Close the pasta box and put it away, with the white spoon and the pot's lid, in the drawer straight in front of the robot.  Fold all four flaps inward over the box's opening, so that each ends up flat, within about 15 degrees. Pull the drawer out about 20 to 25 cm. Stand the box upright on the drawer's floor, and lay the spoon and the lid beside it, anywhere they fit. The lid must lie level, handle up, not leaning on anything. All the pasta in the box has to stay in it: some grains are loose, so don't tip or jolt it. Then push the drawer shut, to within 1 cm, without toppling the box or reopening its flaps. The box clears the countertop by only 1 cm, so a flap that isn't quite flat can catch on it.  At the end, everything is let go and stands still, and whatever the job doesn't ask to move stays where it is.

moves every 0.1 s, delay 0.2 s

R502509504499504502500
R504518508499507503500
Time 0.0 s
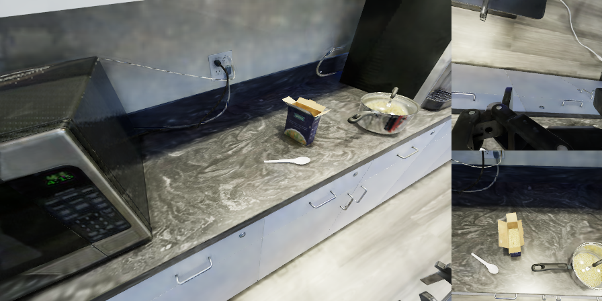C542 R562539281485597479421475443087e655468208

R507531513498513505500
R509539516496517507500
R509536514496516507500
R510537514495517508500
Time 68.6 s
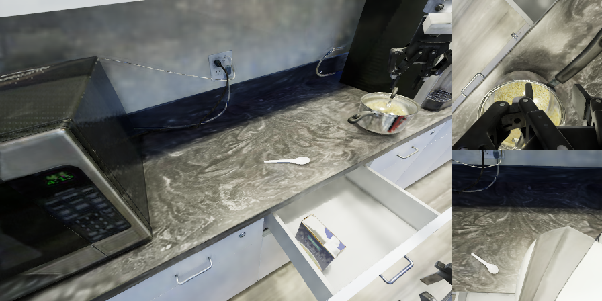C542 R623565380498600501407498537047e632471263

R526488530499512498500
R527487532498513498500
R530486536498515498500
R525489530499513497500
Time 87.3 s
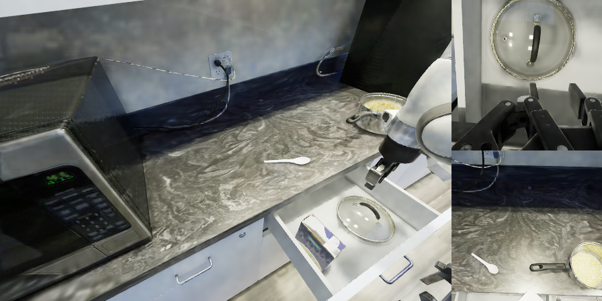C542 R594613334498600501417499444039e626469256

R465483516499481497500
R463488519499480496500
R466493518499482496500
R464497520498482496500
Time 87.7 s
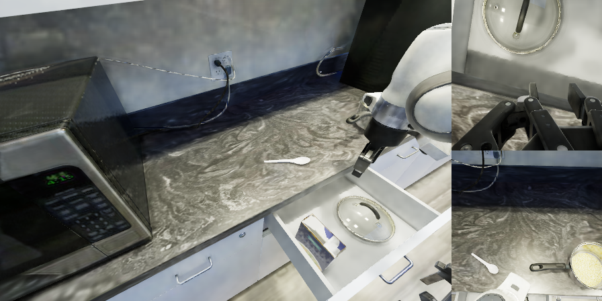C542 R584606337497600502427499432039e626468253

R462498521498481496500
R465499520498483497500
R461499521498482497500
R459499521498482498500
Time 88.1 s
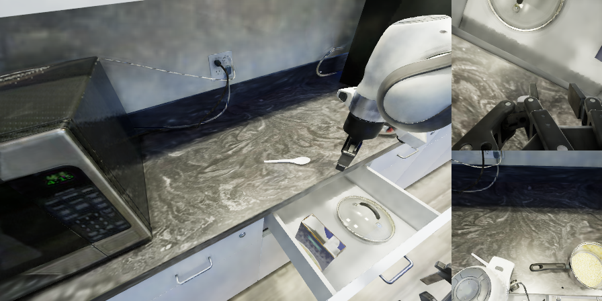C542 R573604342498600502441500419039e621470257

R462498519498483498500
R460498520498483498500
R459498521499482498500
R462498519499484498500
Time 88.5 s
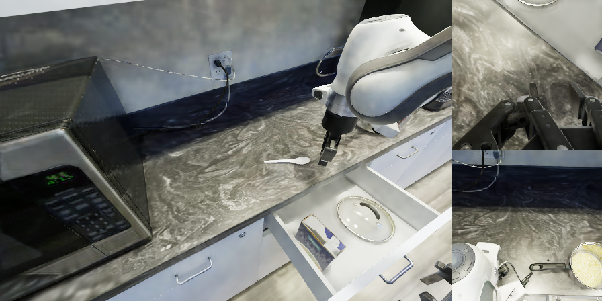C542 R560603348498600501459500409039e615475262

R465498518498485498500
R470499516498487497500
R474498515498489497500
R478499513499491498500
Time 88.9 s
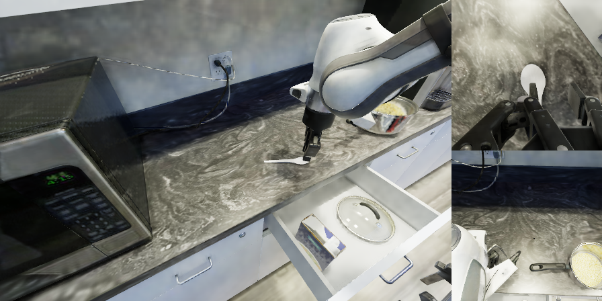C542 R550603353498600501475500403039e610478266

R482499510499492498500
R486499508499494498500
R489499506499495497500
R491498506499495497500
